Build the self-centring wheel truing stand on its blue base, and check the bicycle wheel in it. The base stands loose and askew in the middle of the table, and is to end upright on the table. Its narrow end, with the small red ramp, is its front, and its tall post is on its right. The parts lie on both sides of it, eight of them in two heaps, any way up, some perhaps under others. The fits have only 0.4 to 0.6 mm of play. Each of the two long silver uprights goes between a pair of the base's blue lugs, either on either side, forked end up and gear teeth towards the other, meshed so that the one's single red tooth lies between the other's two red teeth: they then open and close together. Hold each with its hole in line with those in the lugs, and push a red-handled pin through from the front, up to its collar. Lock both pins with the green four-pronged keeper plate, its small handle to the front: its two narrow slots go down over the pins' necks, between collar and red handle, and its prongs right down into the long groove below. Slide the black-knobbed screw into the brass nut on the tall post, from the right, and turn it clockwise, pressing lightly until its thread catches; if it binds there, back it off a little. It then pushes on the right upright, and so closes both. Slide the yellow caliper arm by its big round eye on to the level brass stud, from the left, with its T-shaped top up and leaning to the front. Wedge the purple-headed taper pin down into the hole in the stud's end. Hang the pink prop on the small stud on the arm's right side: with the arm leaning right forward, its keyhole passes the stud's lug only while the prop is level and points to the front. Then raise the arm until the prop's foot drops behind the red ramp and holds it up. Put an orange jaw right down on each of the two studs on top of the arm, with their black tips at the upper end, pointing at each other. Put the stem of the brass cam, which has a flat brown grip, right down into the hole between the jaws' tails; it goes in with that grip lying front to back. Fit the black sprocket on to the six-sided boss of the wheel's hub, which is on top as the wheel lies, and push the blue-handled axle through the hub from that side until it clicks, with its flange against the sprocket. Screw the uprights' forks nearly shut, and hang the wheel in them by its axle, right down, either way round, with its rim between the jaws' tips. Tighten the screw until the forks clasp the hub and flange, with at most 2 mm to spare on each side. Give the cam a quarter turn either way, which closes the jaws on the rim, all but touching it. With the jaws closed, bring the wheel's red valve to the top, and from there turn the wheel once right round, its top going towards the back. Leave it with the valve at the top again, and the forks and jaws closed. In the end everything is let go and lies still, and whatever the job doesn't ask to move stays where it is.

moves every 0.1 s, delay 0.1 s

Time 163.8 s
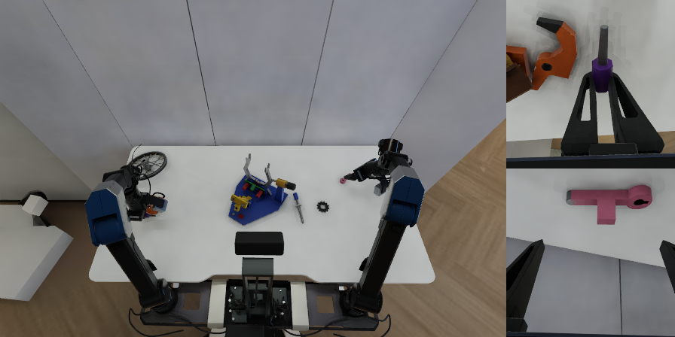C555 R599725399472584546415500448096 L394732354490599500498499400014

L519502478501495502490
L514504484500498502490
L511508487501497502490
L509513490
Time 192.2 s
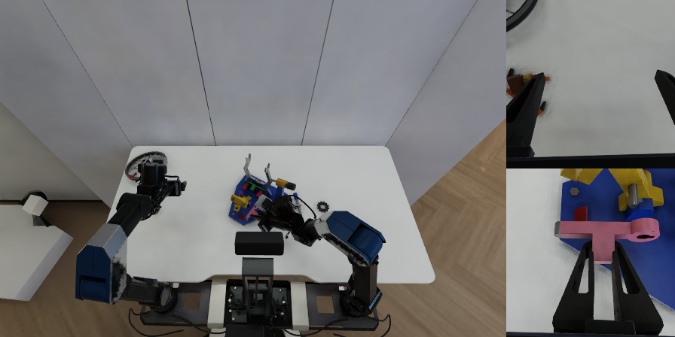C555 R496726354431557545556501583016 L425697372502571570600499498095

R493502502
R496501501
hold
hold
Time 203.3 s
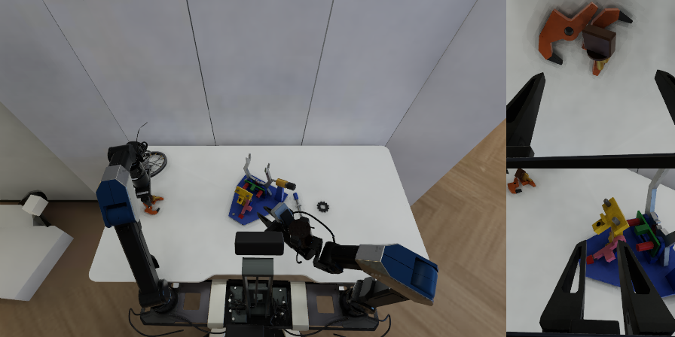C555 R503691341436526572575500567026 L396723376497600503475496597095

L494507501497492496500
L497505501498496498500
L499502501
hold
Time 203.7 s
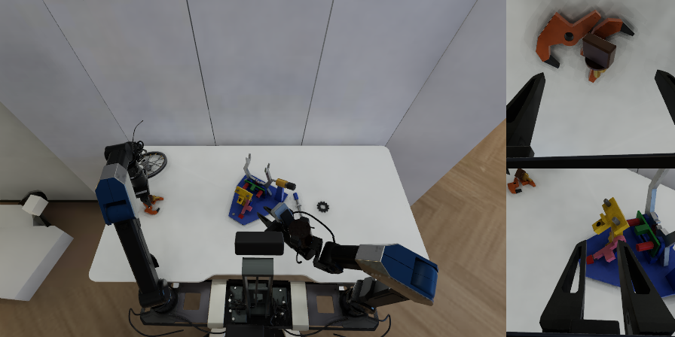C555 R503691341436526572575500567026 L395725376500600500468500595095

hold
hold
hold
L501505500502501501460
L501509501504502503460
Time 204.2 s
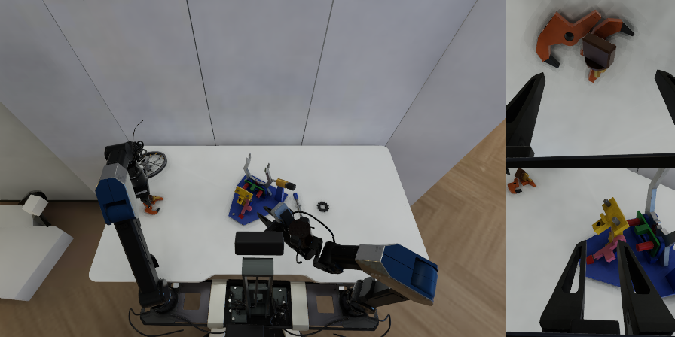C555 R503691341436526572575500567026 L394725376500600502467498595083

L502512499504503504460
L502511499505503504477
L502511499504502503489
L501511499503502503500
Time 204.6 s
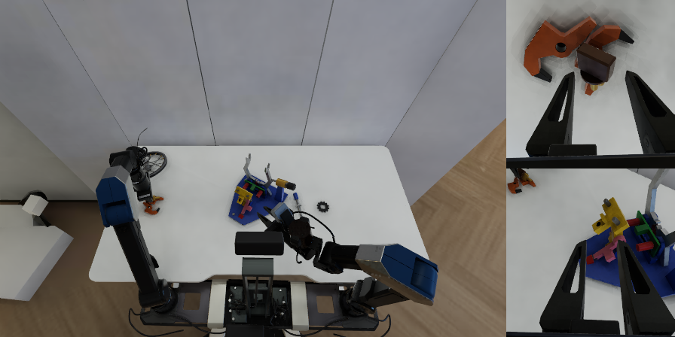C555 R503691341436526572575500567026 L394731377496600507470492595043

L502513499502502503500
L502515499
L502509499
L501504499
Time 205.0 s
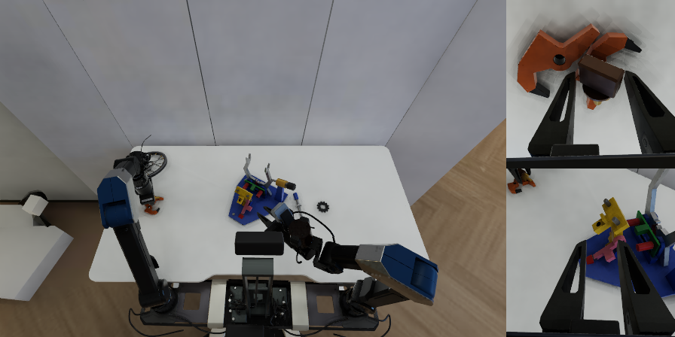C555 R503691341436526572575500567026 L395736376494599509471490595043

L501501500500501500460
L501500500500501500460
L501500500500501500470
L501500500500500500472
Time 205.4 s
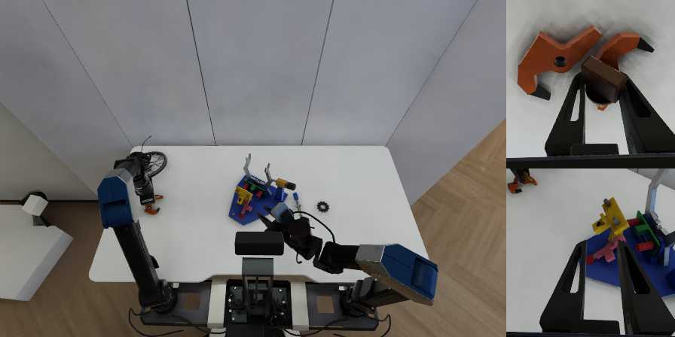C555 R503691341436526572575500567026 L395736376494599509471490595028

L501500500500500500472
L501500500500500500472
L500493500
L500486500
L500477500
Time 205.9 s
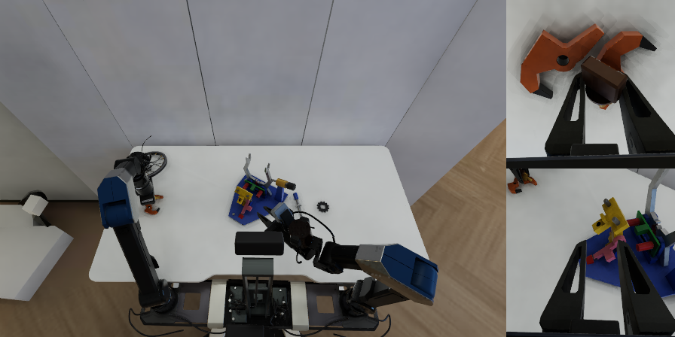C555 R503691341436526572575500567026 L395734376494600507471491595028

L499471501
L499479502
L499490503
L500497501
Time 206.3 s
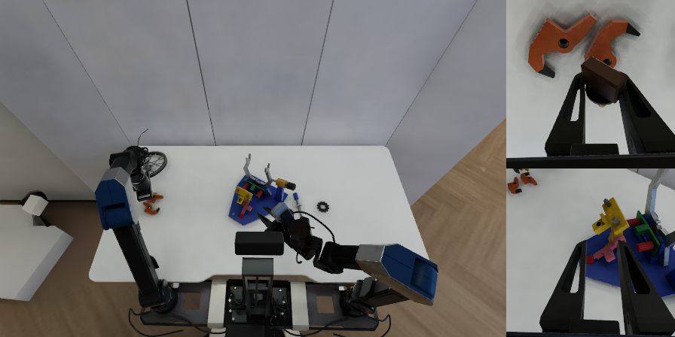C555 R503691341436526572575500567026 L395727376494599509471490595028

hold
hold
L514502501503500500490
L529505501505499500490
L533504499504500500490
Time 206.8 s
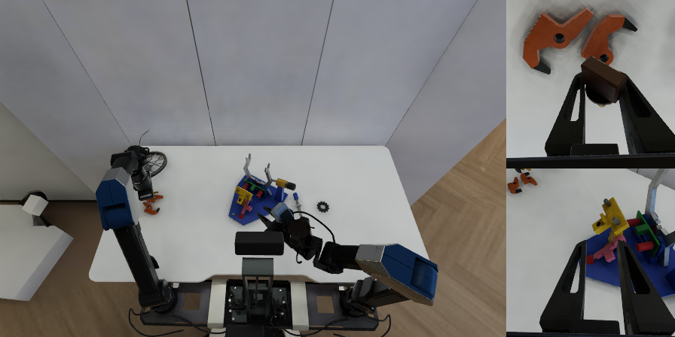C555 R503691341436526572575500567027 L400729377494599511470487594028

L533502500505501500490
L534503501506500500490
L532503500504500499490
L532505500504500499490
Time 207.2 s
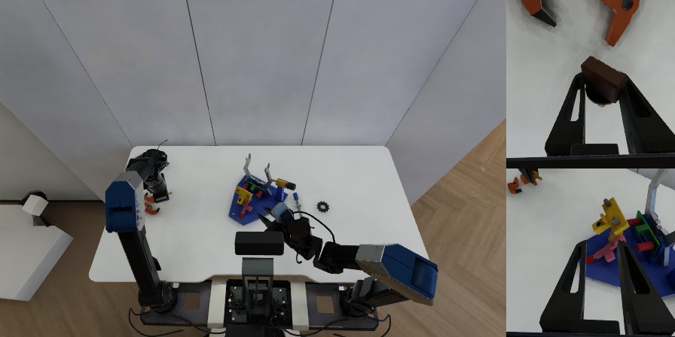C555 R503691341436526572575500567027 L412730377494598517469482593028

L533507501505500500490
L529511499503501500490
L521513499
L509515499
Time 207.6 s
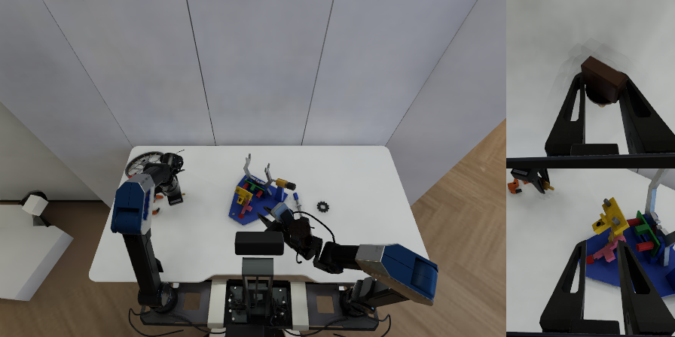C555 R503691341436526572575500567027 L423734377495597522469477592028

L503516499
L500510499500499500514
L499505499500499500514
L499501500500500501512
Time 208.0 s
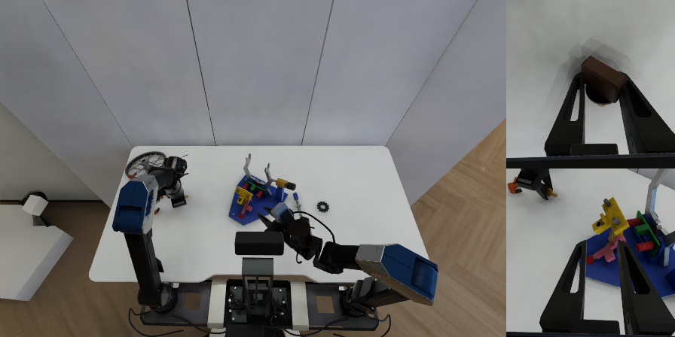C555 R503691341436526572575500567027 L423737377495597523469477592033

L500501499
hold
hold
hold
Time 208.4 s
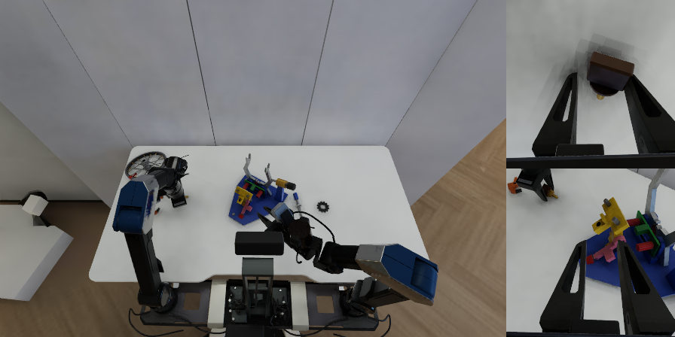C555 R503691341436526572575500567027 L423737377494597523469476592039

L500480497
L501459494501500500500
L501465499
L501480503504500499500
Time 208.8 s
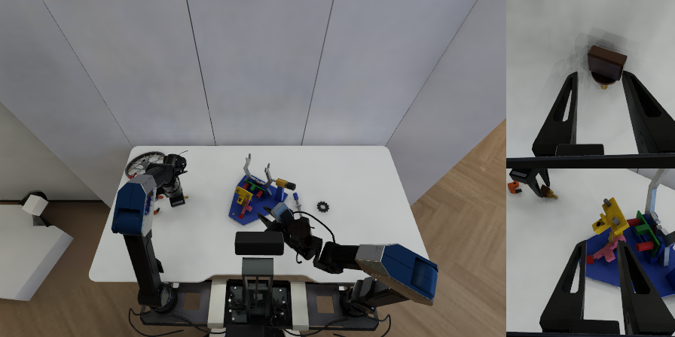C555 R503691341436526572575500567027 L423730375494598521469478593039

L500494502
hold
hold
hold
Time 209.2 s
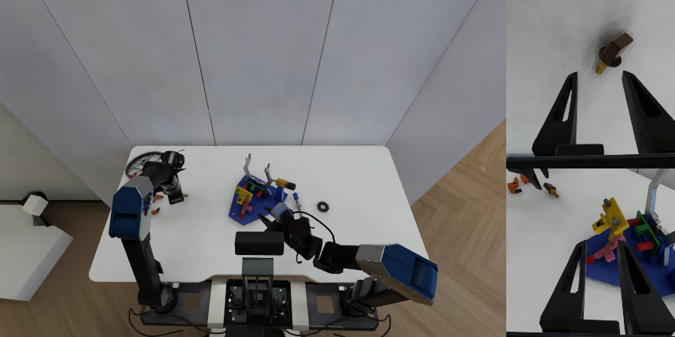C555 R503691341436526572575500567027 L424727376494597523469476592039

hold
L497500500499507502540
L494500498498515505540
L492501498498518505540
